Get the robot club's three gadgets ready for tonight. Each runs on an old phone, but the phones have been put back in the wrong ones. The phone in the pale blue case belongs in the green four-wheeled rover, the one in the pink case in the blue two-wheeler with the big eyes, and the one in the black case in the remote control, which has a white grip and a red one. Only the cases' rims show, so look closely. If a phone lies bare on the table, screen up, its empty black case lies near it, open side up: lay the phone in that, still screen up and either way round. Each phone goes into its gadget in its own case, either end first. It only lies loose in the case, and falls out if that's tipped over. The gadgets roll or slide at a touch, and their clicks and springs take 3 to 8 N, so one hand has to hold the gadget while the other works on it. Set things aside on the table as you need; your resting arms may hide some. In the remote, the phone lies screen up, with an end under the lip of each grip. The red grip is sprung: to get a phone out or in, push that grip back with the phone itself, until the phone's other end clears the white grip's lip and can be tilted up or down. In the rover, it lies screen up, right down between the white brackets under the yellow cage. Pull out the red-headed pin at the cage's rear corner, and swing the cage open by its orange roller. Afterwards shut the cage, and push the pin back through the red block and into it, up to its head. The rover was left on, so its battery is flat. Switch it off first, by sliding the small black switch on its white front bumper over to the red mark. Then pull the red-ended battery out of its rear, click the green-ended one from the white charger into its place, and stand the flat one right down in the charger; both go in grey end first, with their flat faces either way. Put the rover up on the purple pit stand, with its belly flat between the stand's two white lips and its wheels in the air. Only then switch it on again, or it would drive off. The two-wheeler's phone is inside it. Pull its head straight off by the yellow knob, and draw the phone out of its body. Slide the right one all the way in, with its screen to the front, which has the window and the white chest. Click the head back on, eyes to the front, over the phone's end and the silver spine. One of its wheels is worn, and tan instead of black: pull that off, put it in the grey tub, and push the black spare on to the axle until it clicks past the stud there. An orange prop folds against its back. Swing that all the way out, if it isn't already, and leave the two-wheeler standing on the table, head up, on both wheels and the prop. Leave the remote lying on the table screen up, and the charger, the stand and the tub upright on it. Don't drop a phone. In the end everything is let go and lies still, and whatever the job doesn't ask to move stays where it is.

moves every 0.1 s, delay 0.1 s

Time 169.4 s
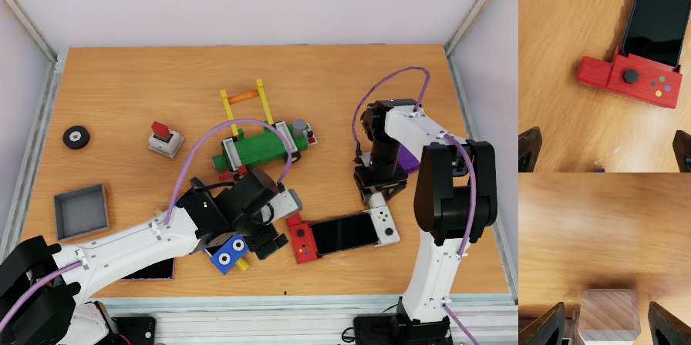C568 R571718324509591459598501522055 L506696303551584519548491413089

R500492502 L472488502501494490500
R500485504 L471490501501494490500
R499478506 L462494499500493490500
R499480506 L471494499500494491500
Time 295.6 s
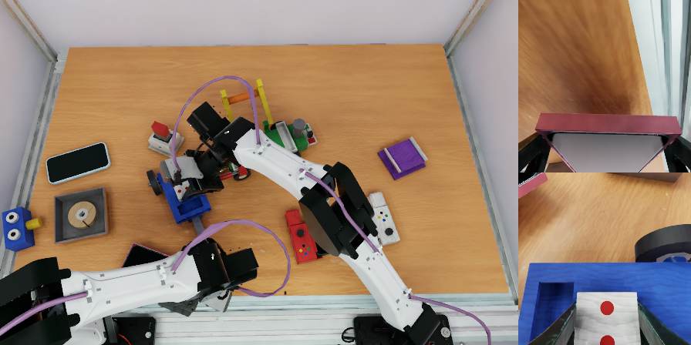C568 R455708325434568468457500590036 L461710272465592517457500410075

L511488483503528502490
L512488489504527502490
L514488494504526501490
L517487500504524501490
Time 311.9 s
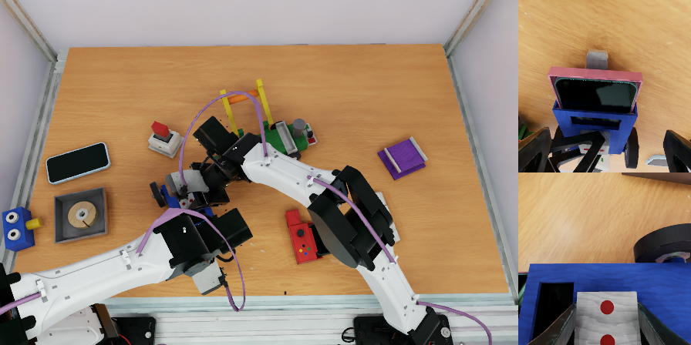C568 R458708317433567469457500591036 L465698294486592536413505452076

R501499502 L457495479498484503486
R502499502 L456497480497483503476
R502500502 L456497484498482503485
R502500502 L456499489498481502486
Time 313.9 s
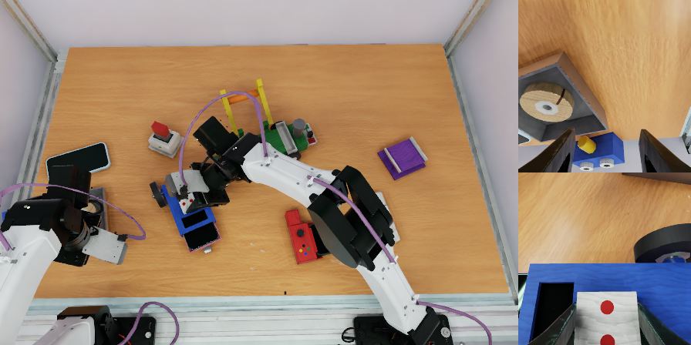C568 R458708317433567469457500590036 L404701293471596503487500401043

R501499502 L458507525502484499500
R501499502 L456507525502483499500
R501500502 L456508524503483499500
R501500502 L455508524502482499500
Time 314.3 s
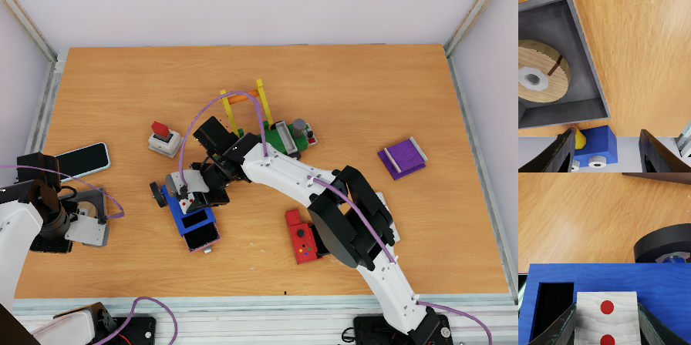C568 R458708317433567469457500590036 L393703298473596498504499400043

R501500502 L468506518502488500500
R502500502 L471506517502488500500
R502500502 L474505514502489500500
R501499502 L471505513501487500500
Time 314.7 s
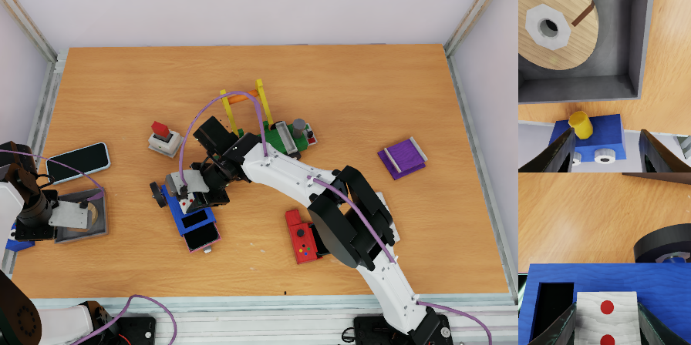C568 R458708317433567469457500590036 L384704303474596496515500401043

R501499502 L478506508500489500500
R501500502 L481505507501490500500
R502500502 L484505506501491500500
R502499502 L482505506501490500500
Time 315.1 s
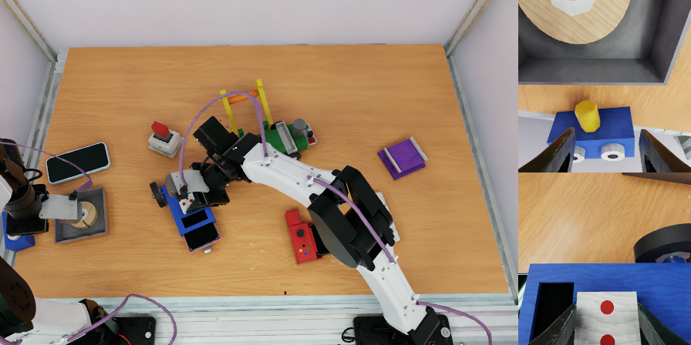C568 R458708317433567469457500590036 L378705305475597493524500403043

R501499502 L483505505500491500500
R501500502 L486505505500492500500
R501500502 L487505505500492500500
R501500502 L487505504501492500500
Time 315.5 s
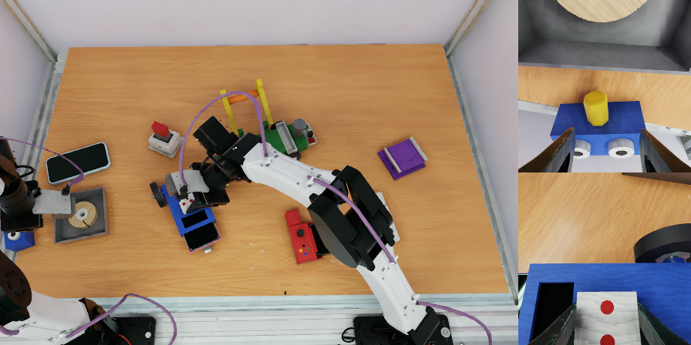C568 R458708317433567469457500590036 L374705307475597492529500404043

R502499502 L486505503500492500500
R501499502 L489505502500493500500
R501499502 L492504502500495500500
R502500502 L494504501500496500500
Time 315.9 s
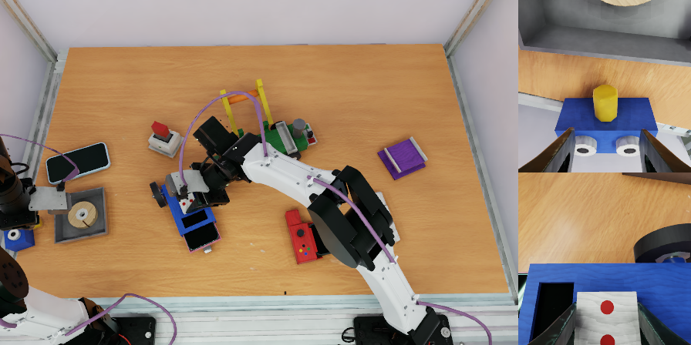C568 R458708317433567469457500590036 L372706307476597492532500405043

R501500502 L495504500500496500500
R502500502 L495504500500496500500
R501500502 L495504500500496500500
R502500502 L496503500500497500500
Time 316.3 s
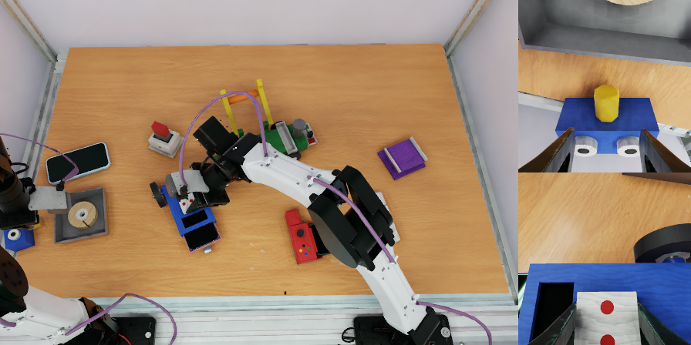C568 R458708317433567469457500590036 L372706307476597491533500406043

R502499502 L497502500
R502500502 L498500501
R501500502
R501500502
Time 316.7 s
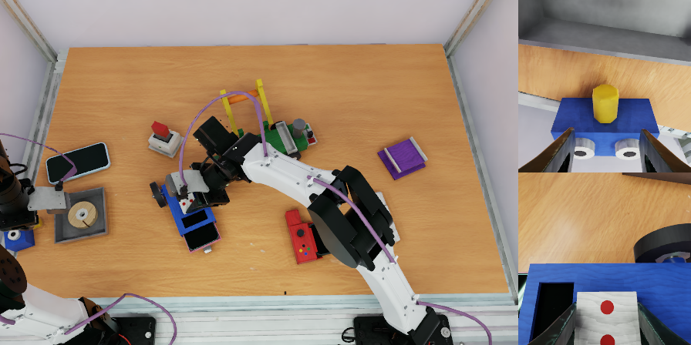C568 R458708317433567469457500590036 L371707307476597491535500406043

R501500502
R501499502
R501499502
R501500502 L500510500
R501499502 L500520500
R502499502 L500525500
R501500502 L502527498
R501500502 L502524497
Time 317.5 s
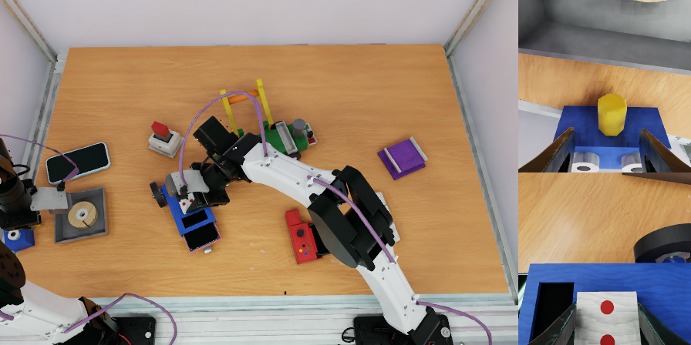C568 R458708317433567469457500590036 L371712308476597490535499406043

R501500502 L501521498
R501499502 L501515498
R501499502 L502510497
R501499502 L502506497
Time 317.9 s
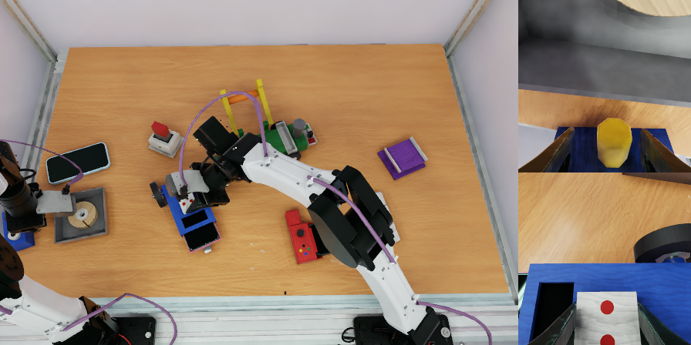C568 R458708317433567469457500590036 L371716309476597492535501406043

R501499502 L503504495
R501500502 L504505494499500500465
R501499502 L504505494499500500465
R501500502 L504504495499500500478
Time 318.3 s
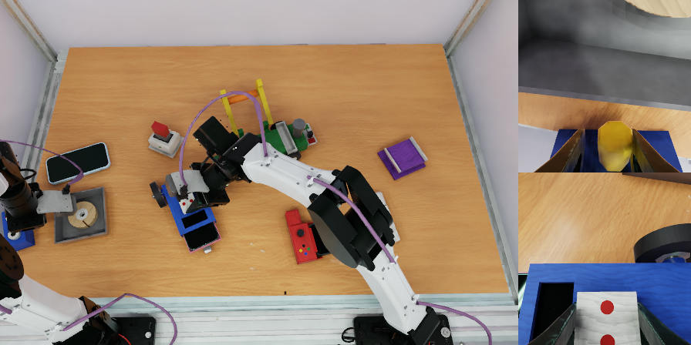C568 R458708317433567469457500590036 L371716308476597492535501406020

R501500502 L503502496499500500489
R501499502 L503502496499500500489
R501500502 L503503496499500499489
R501499502 L503502496
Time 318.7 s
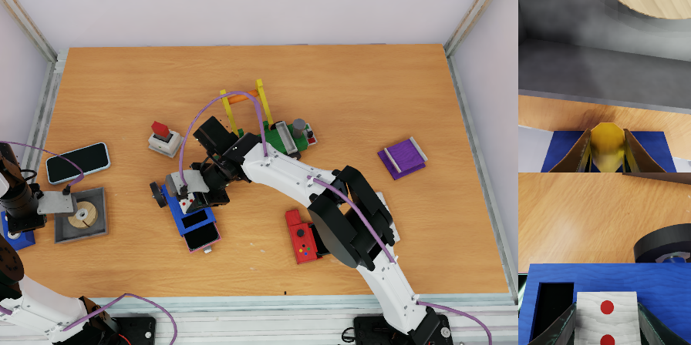C568 R458708317433567469457500590036 L371716308475597492535501406020

R501499502 L503503497
R501499502 L503491497
R501500502 L503480496
R501499502 L504468496
R501499502 L505456498500501500490
R501499502 L512449499502505501490
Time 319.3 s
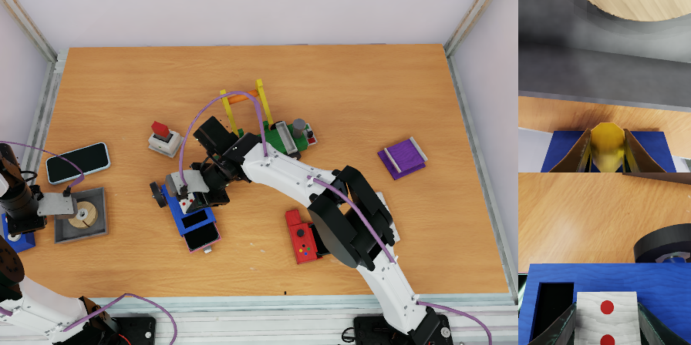C568 R458708317433567469457500590036 L372712306477597490535499406020

R501499502 L521448497503509502490
R501499502 L533456491501513501490
R501500502 L542464489499517500490
R501500502 L546474485498519499490
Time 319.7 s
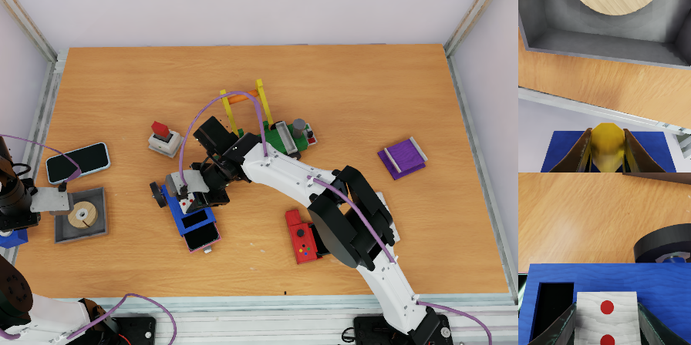C568 R458708317433567469457500590036 L380700306474596497526504403020

R501499502 L548480481497520498490
R501500502 L545481482497520499490
R501499502 L545482483498520499490
R501500502 L546483484498520499490
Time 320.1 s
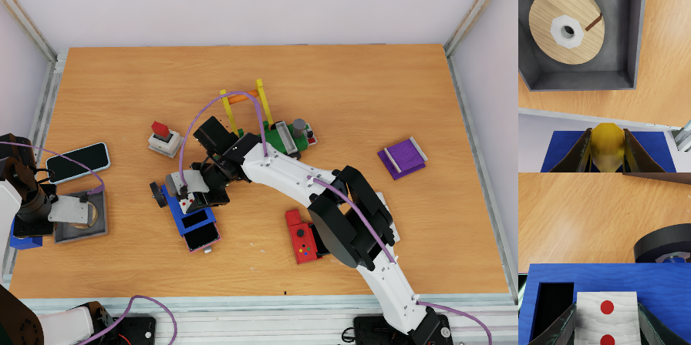C568 R458708317433567469457500590036 L393695301474596501508503400020

R501500502 L541486484498518499490
R501499502 L542486483498518499490
R501500502 L542486482498517500490
R501500502 L536488483498514500490
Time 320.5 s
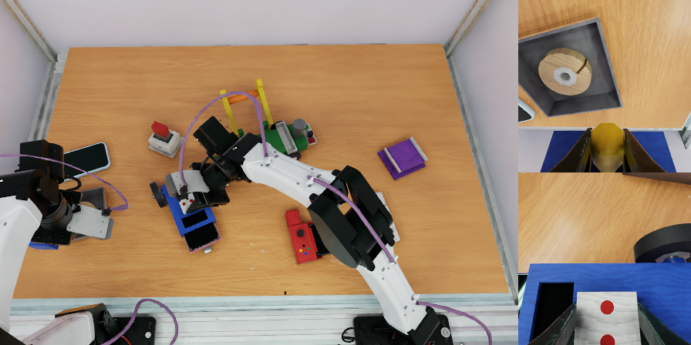C568 R458708317433567469457500590036 L405693299475597505490503401020

R501500502 L536487482498514500490
R501499502 L536488481498513500490
R501499502 L532489483498512500490
R501499502 L535488482498513501490
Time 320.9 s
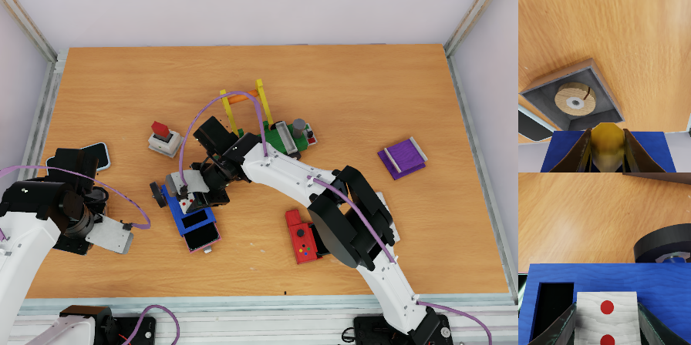C568 R458708317433567469457500590036 L417690295476597510473503404020

R501499502 L535487481498512501490
R501499502 L531487483498511501490
R501499502 L533485484500511501490
R501499502 L533482485501511500490
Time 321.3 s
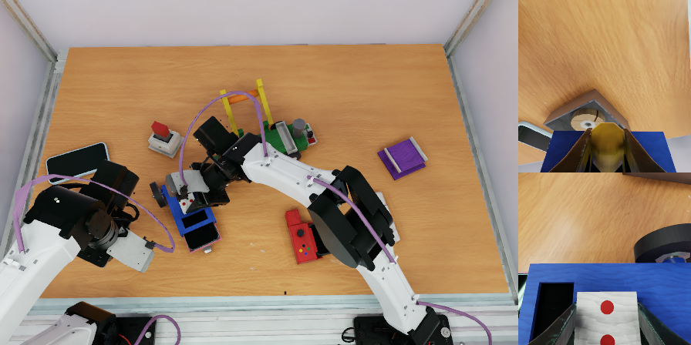C568 R458708317433567469457500590036 L429689290477597510458499409020

R501500502 L531481488502510500490
R501500502 L533480488502511500490
R501499502 L534481488501511500490
R501499502 L531483489500511500490
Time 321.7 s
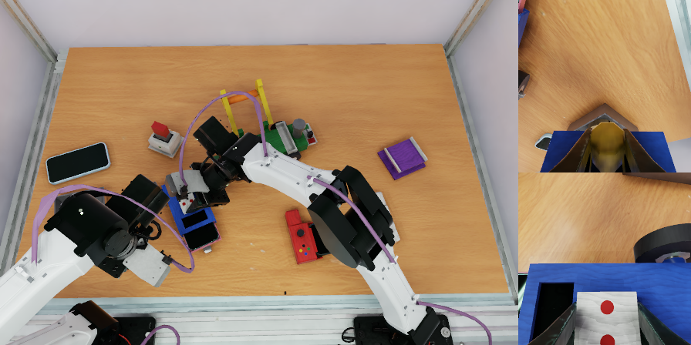C568 R458708317433567469457500590036 L441686286480597515444501417020

R501499502 L534483488500512501490
R501500502 L535483487500512501490
R501499502 L532484488501511500490
R501500502 L534484488501512500490
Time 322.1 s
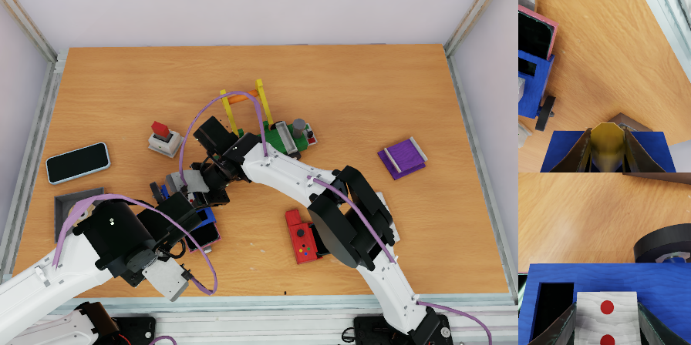C568 R458708317433567469457500590036 L451684283481597517434500425020

R501499502 L534484488501512500490
R501499502 L531485490500511500490
R501499502 L534490488500513500490
R501500502 L534494488500513500490
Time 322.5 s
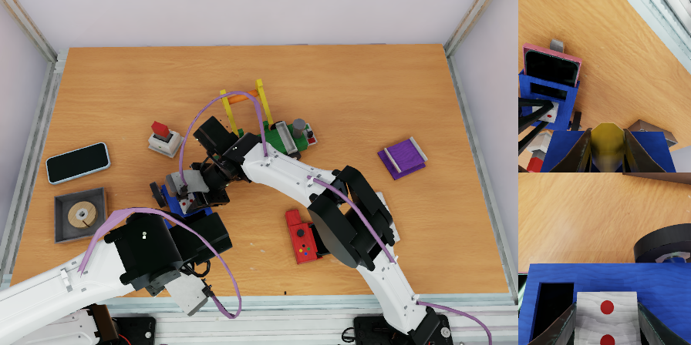C568 R458708317433567469457500590036 L460682280483597519425500434020

R501499502 L537502487501514500490
R501499502 L539508487501515499490
R501499502 L536519491501512497490
R501500502 L534526494501511496490
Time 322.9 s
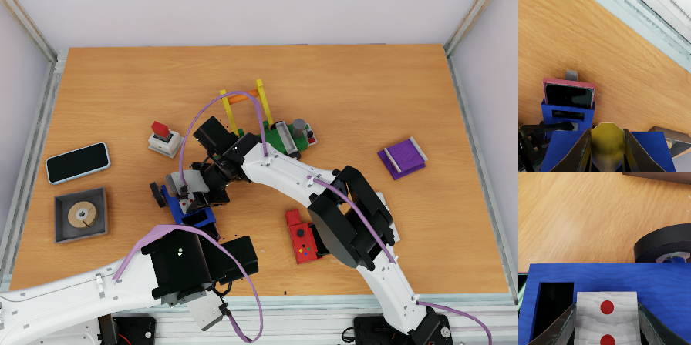C568 R458708317433567469457500590036 L471687276484597521416498446020

R501500502 L524521496501508496490
R501500502 L521526496501507497490
R501499502 L520530497501507496490
R501499502 L518530497501507497490
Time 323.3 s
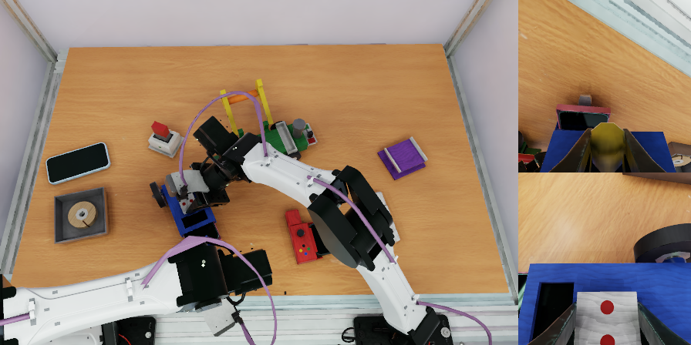C568 R458708317433567469457500590036 L474695275486597522414499449020

R501499502 L519534496501507498490
R501499502 L521530497501507496490
R501499502 L521529497501507496490
R501500502 L518522498501507496490
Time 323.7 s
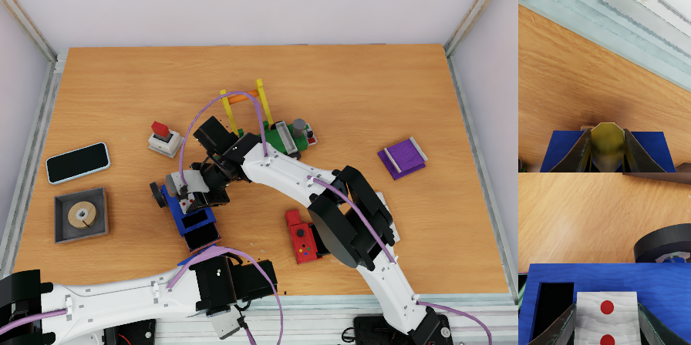C568 R458708317433567469457500590036 L477707274486597522412498452020

R501499502 L517517500501506496490
R501500502 L515514500501506497490
R501500502 L512511500501505498490
R501499502 L508508502501505499490
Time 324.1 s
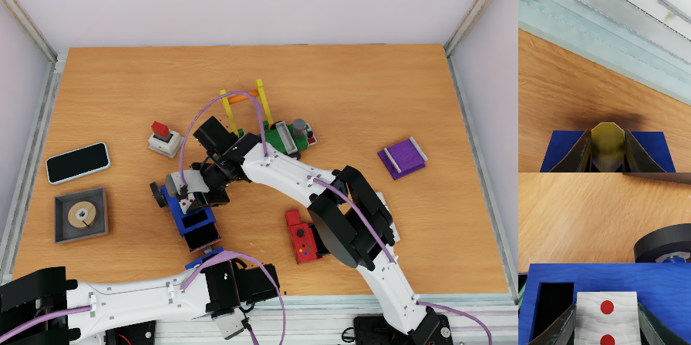C568 R458708317433567469457500590036 L479713274488597522412499453020

R501499502 L506504504501505498490
R501500502 L505501504501504499490
R501500502 L504501505501504499490
R501499502 L504501507501503499490
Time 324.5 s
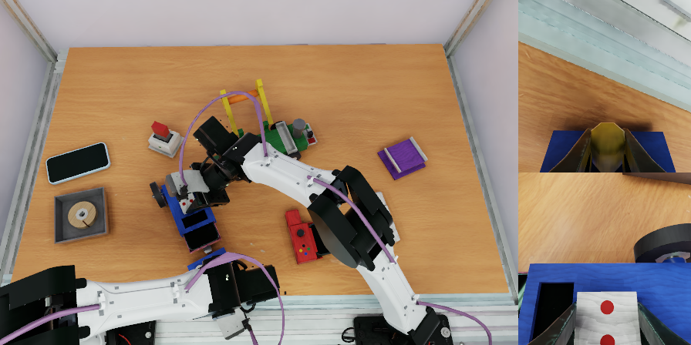C568 R458708317433567469457500590036 L479714275489597523411500455020

R501499502 L502502508
R501500502 L500503509
R501499502 L501501507
R501500502 L502500505
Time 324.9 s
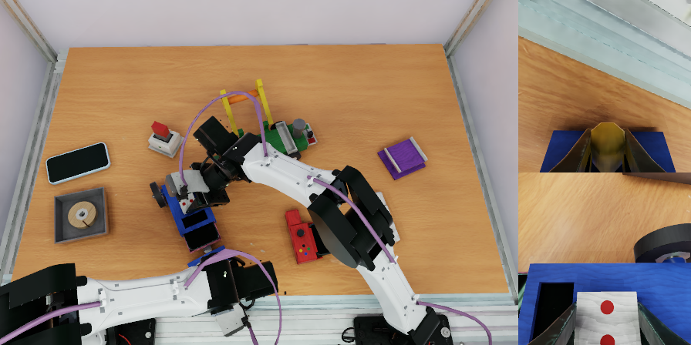C568 R458708317433567469457500590036 L478715276489597523411501455020

R501499502 L503499504
R501500502 L503498503
R501500502 L503498503
R501500502 L502498503
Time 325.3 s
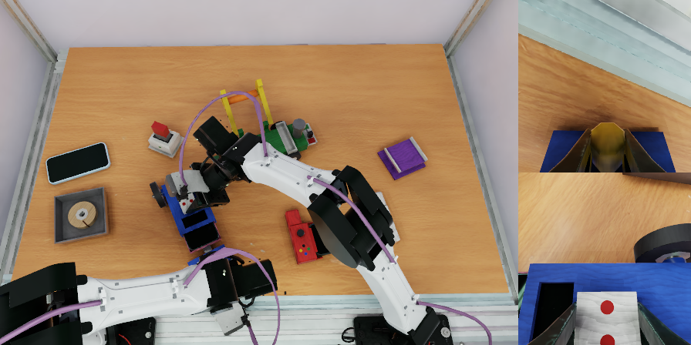C568 R458708317433567469457500590036 L479715276490597523410501456020

R501500502 L502498503
R501499502 L503498503
R501500502 L503498502
R501500502 L503498502
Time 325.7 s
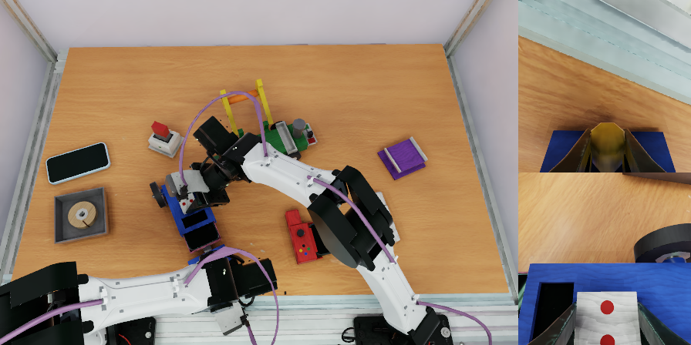C568 R458708317433567469457500590036 L478716277489597523410500457020

R501499502 L503497502
R501499502 L503497502
R501499502 L503497501
R501499502 L501498501
